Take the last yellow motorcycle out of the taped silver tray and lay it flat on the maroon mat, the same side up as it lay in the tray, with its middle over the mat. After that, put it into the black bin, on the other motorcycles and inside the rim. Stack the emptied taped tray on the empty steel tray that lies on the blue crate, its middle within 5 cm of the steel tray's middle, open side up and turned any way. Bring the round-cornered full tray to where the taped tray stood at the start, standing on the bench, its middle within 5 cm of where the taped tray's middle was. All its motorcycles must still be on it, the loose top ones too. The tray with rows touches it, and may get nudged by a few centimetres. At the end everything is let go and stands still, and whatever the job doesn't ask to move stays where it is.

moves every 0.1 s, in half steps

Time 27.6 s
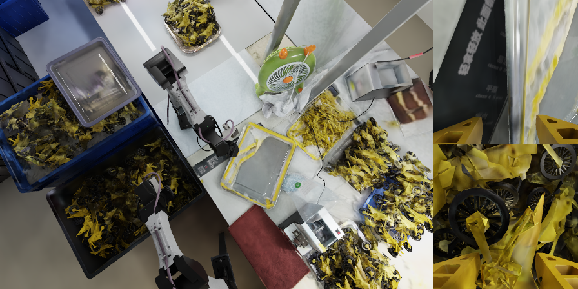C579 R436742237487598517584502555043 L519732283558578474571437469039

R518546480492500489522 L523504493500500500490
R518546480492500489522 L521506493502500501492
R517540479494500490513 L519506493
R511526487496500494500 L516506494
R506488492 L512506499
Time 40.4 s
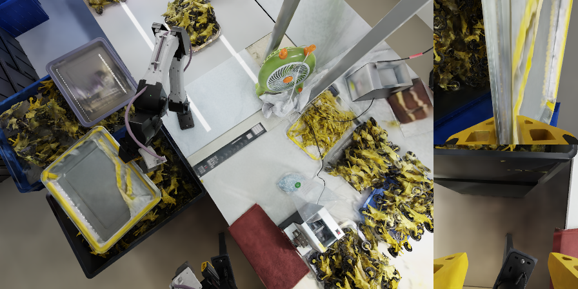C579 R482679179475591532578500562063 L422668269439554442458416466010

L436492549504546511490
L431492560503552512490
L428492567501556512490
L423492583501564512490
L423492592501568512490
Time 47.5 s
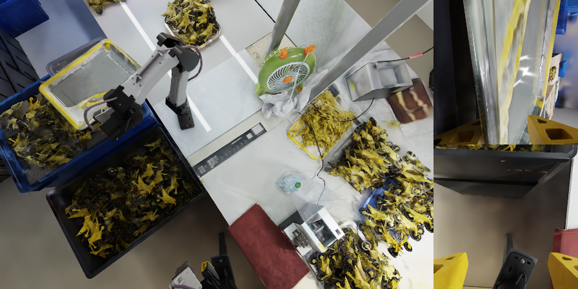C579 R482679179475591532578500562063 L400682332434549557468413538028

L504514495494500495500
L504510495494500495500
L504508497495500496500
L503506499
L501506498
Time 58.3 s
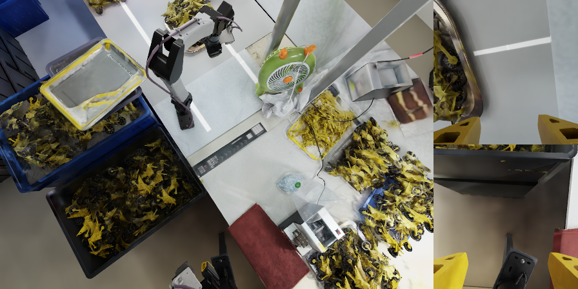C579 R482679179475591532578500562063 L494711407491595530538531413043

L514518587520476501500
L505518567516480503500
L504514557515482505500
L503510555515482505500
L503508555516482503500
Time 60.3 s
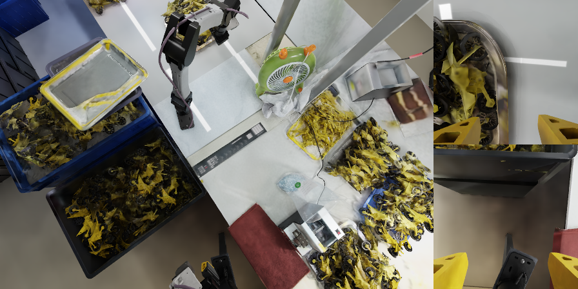C579 R482679179475591532578500562063 L500717428487591540554540426043

L495502506504498506500
L498500504
hold
hold
L504500497
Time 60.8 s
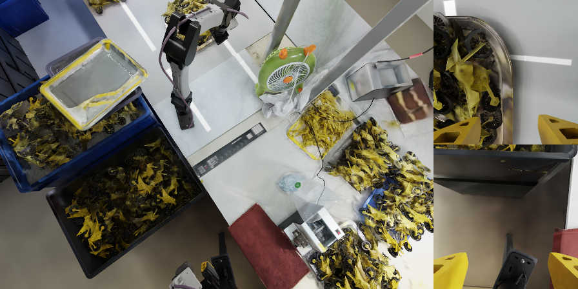C579 R482679179475591532578500562063 L499718429484590541554543427043

L504500497
hold
L497512507
L493522514
L482544523497504501500
L472560526495504502500
L470560512489506504500
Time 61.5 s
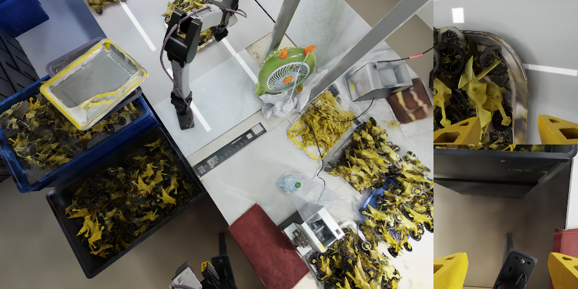C579 R482679179475591532578500562063 L499721436486588546556545430043

L476564495487508505500
L485562490488508503500
L486554487488506503500
L485554481488504503500
L486548482490504502500
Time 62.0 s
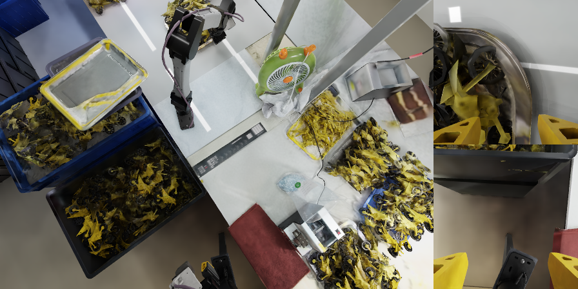C579 R482679179475591532578500562063 L497728438487588546554545429043

L486546482490504502500
L487546481488504503500
L487540481488502503500
L487540481488502501500
L488540483490502502500
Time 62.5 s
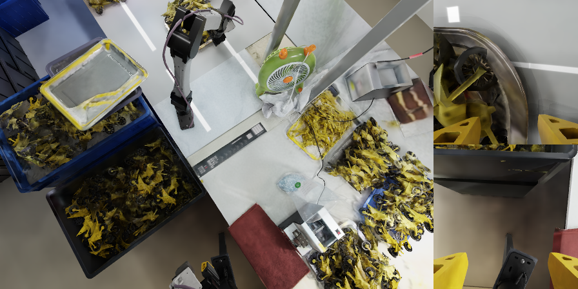C579 R482679179475591532578500562063 L497731438486588545554545429043

L486540482490502502500
L485536480490502502500
L485530480490502502500
L487526481490502502500
L486524482490502502500
L486524482490502502500
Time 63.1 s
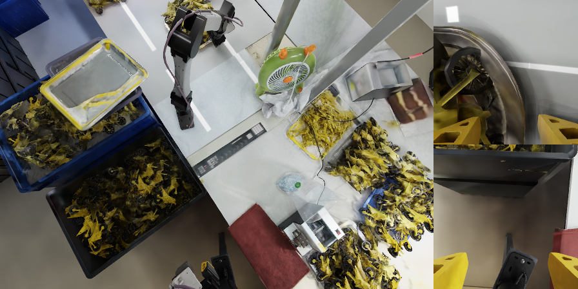C579 R482679179475591532578500562063 L497733437486588545554545428043

L486524482490502502500
L490520484491502500500
L494514490493502501500
L494508495
L495506496
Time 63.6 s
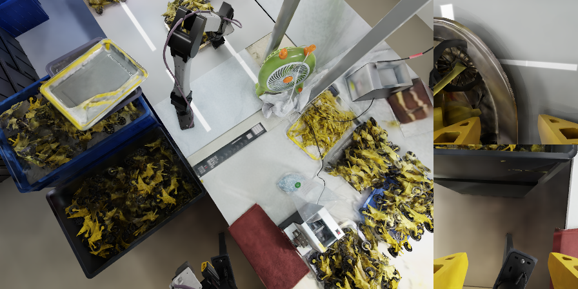C579 R482679179475591532578500562063 L496735436487590543553543427043

L495506496
L494506495
L494506495
L494506495
L493506497
L494506495
L494506495
L494506495
L493508497497500501484
L493512497497500501484
L496512498499500502492
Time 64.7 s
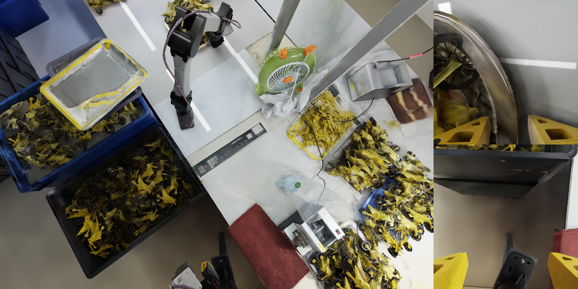C579 R482679179475591532578500562063 L495736436487590541553542426028

L500510500
L500510500500500500472
L499510497499500502472
L500508496498498499483
L500508496498498499484
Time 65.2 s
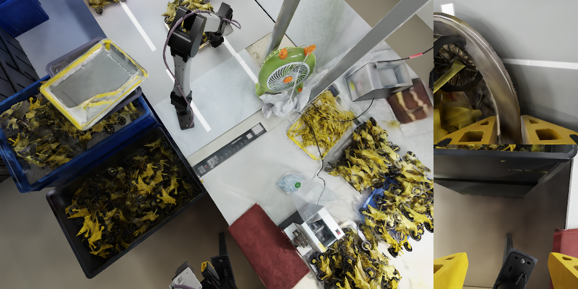C579 R482679179475591532578500562063 L495736437486589543552543426017

L500508496498498499484
L500506496
L500504496
L500498496
L500492496
L504488491
L509482486
L518480477
L525478466
L531478455
L533478449
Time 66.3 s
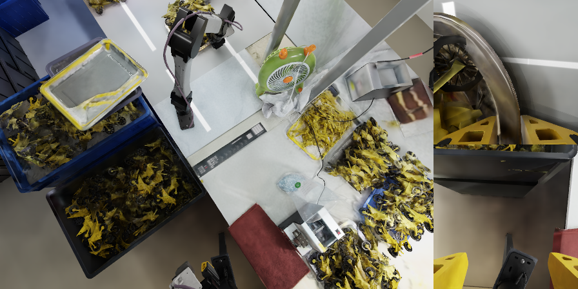C579 R482679179475591532578500562063 L497736434484589543552545427017

L535478450
L528478460
L528478465498502495490
L526478468496502494490
L528478469497504492490
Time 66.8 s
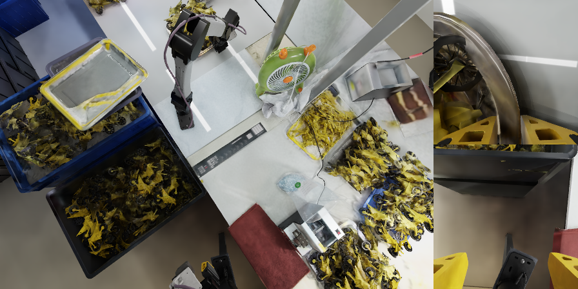C579 R482679179475591532578500562063 L499736429482589543553545428017

L528478469499504493490
L527478471497504492490
L529478472497504492490
L529480472498506490490
L527478475498506490490
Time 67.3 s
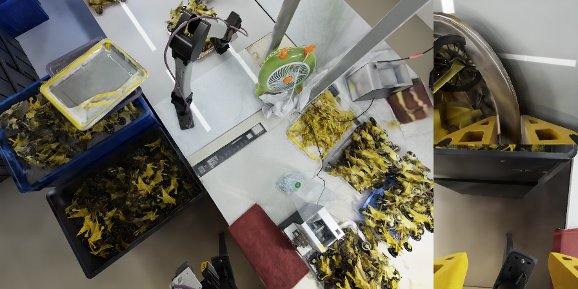C579 R482679179475591532578500562063 L500736427481588543553546429017

L526480479498506490490
L524480483498506490490
L524480483498506490490
L524480483498506490490
L524480483498506490490
L522480486498506490490
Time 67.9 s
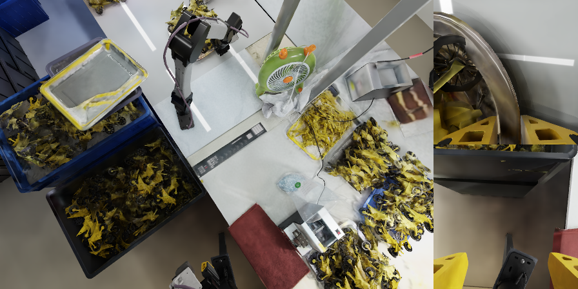C579 R482679179475591532578500562063 L501735425482589542553545428017

L519484493499504493490
L515488501501504494490
L512492503
L509494504
L509494504
L509494504
L509494504
L509494504
L509494504
L507496503
L507496503
L505496504
L505496504
L505498504
L505498504
L505498504
L505498504
L505498504
L505498504
L503498504
L503498504
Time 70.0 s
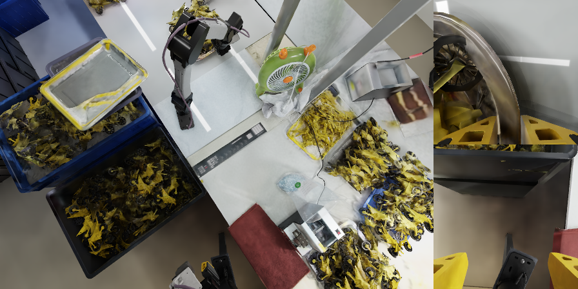C579 R482679179475591532578500562063 L502734423484590541552543426017

L503498504
L503498504
L501498503
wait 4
L499500493
L502500487
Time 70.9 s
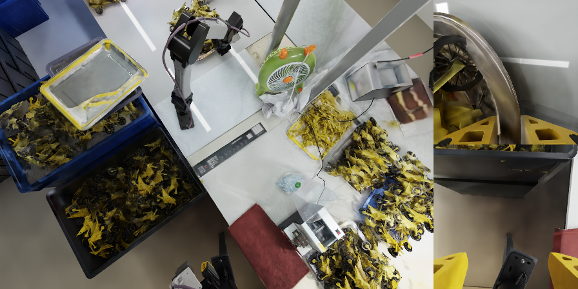C579 R482679179475591532578500562063 L503733424486590542552543426017

L506500469499504502490
L508500451499508502490
L504502427498510504490
L497506410499510506490
L485512429498504508490
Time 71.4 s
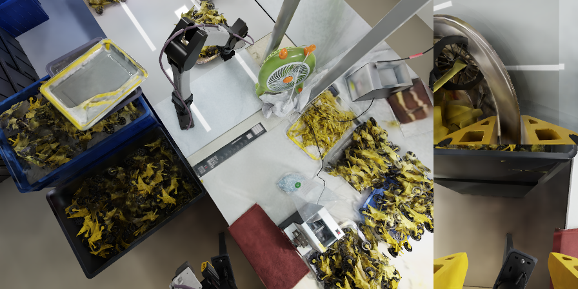C579 R482679179475591532578500562063 L510731414494590543545541421016

L479516428498502508490
L473518423499502511490
L473518418499502511490
L473518414499504511490
L467520411498504513490
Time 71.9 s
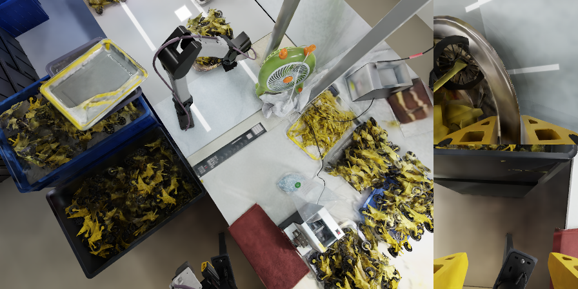C579 R482679179475591532578500562063 L514730400500590544536541417016

L464520418498502513490
L461520419500504513490
L458522416500504513490
L458522422499502515490
L458522422502502514490
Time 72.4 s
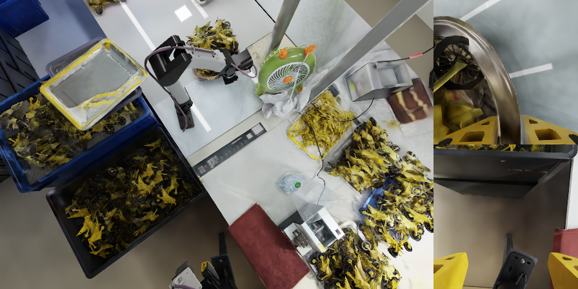C579 R482679179475591532578500562063 L516729383507590544526541412016

L458522422502502514490
L455522427501500516490
L458522431504500515490
L459524429506500516490
L457524437506498516490
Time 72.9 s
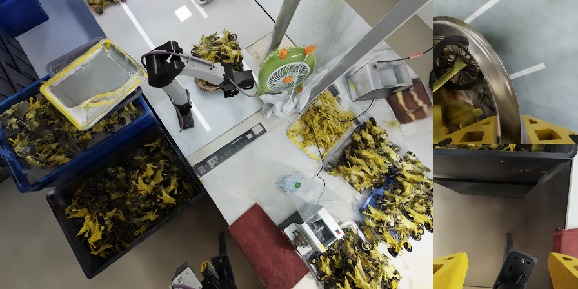C579 R482679179475591532578500562063 L518729365512590542517540410016

L461522439506496516490
L461522437506496514490
L467520444507496512490
L476520444507494512490
L483518443507492512490
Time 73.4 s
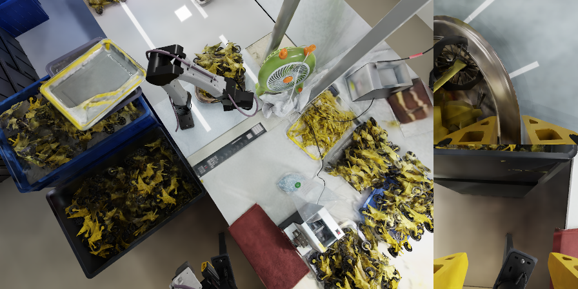C579 R482679179475591532578500562063 L518730349513590541511540409017

L488516447507492512490
L491514445508492511490
L493514441508492511490
L494514448509492509490
L498512448507490508490
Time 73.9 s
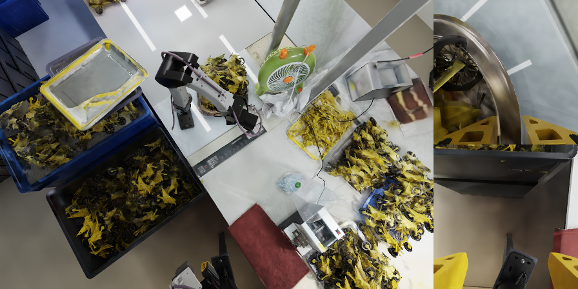C579 R482679179475591532578500562063 L521730333512591541510540409017

L499512446509490509490
L500512449510490507490
L499514446510492507490
L500512445511492505490
L501512452511492505490
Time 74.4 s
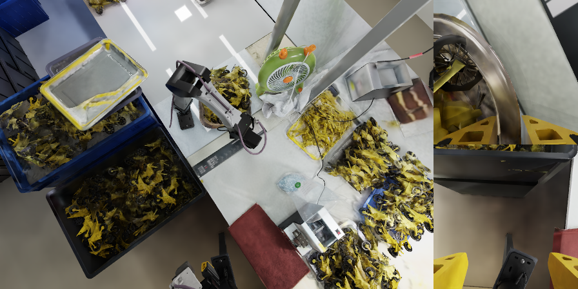C579 R482679179475591532578500562063 L524730317510591540510539409017

L502512450511492505490
L504512446512492503490
L504514451512494503490
L502514450512496503490
L504512446513496502490
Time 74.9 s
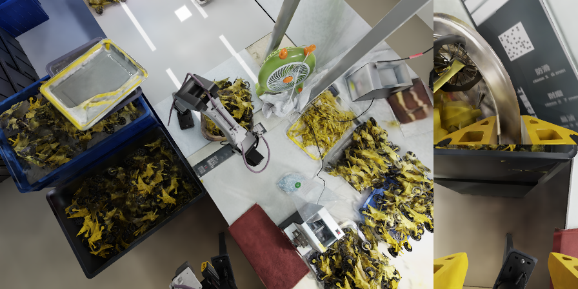C579 R482679179475591532578500562063 L526729301509591540510539408017

L502514450513498502490
L501514447513500502490
L503514448513500500490
L503516453513500500490
L502516450513504500490
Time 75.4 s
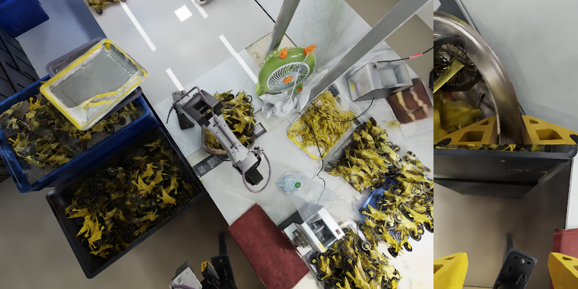C579 R482679179475591532578500562063 L526729285509592539507538408017

L503516448514508498490
L503516453514508498490
L504516451515512496490
L507518448515516496490
L508518455517516497490
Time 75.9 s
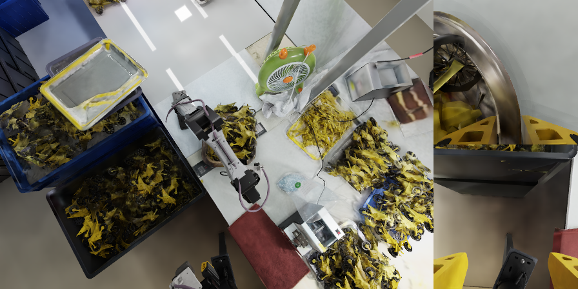C579 R482679179475591532578500562063 L525729269512592537500537407017

L512518452518522495490
L514518449516528494490
L515518465516528494490
L520518463519536493490
L526518459520542492490
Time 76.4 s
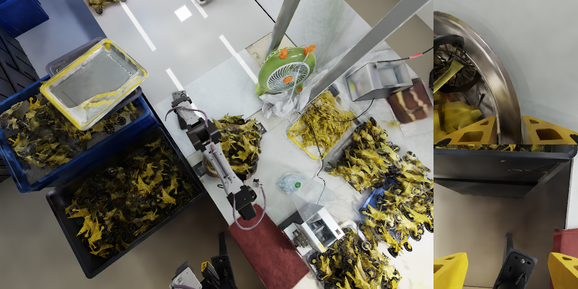C579 R482679179475591532578500562063 L524729254517593533486535407017

L527520480520536492490
L531522486522542491490
L537520487522544491490
L538520494522540491490
L538522499523546489490
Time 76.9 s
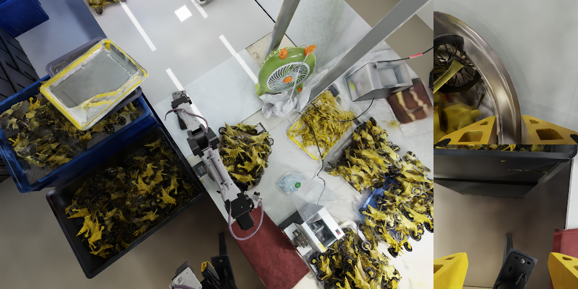C579 R482679179475591532578500562063 L525729245523594526467533411018

L539522501523548489490
L539522507525544490490
L537524516527542491490
L537524520528540489490
L538524523526538488490
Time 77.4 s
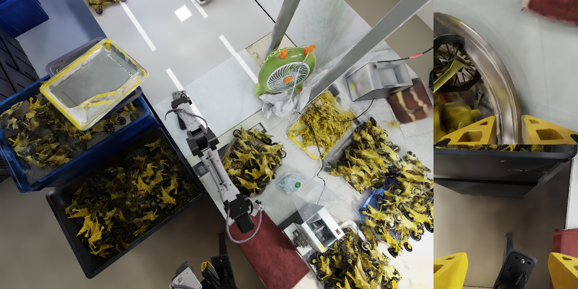C579 R482679179475591532578500562063 L529730239531593518449532420018

L534526530528538489490
L533520533528536489490
L528512534524530492490
L524504534521526493490
L521504535520518494490
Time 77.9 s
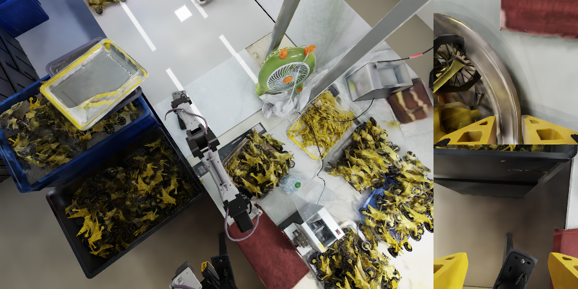C579 R482679179475591532578500562063 L531733237536592515437536431018

L518506537520512494490
L517506539520508494490
L517506539521506493490
L517506539520506492490
L517506539519506493490
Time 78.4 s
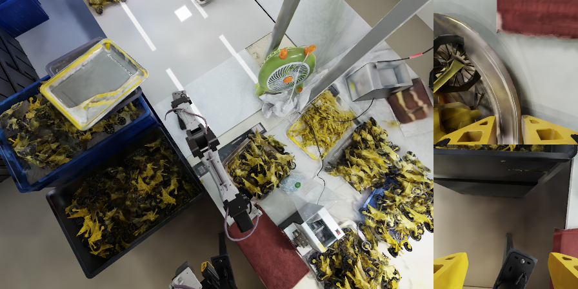C579 R482679179475591532578500562063 L532733237536592514436536432018

L517506539519506493490
L518506537519504493490
L516506532517500493490
L516506527514498494490
L516504526512498493490
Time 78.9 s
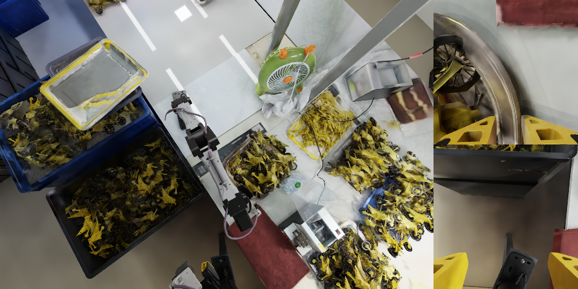C579 R482679179475591532578500562063 L532733239537591516433538436018

L516504521510496494490
L514504518507496495490
L510504511504496495490
L505504504
L501504498
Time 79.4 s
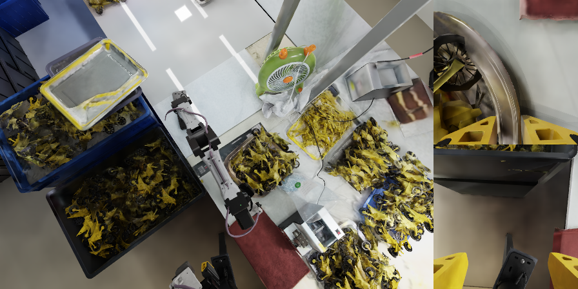C579 R482679179475591532578500562063 L534733242540590520435543438017

L498504495
L498504495
L498504495
L497504496
L498504495
L497504496
L497504496
L497504496
L497504496
L497504496499498502514
L497504496499498502513
L497502496497500501511
L495502496
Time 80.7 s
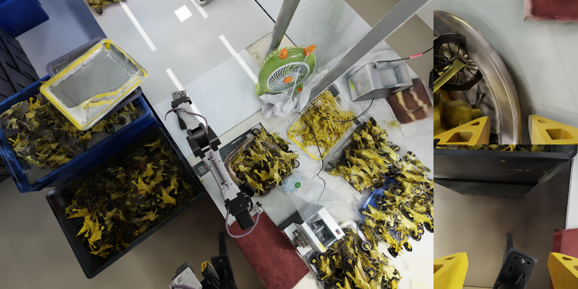C579 R482679179475591532578500562063 L534734242540589521436544436029

L495496497501502503512
L493490497501502503512
L488476492498502504509
L488460488
L487430481
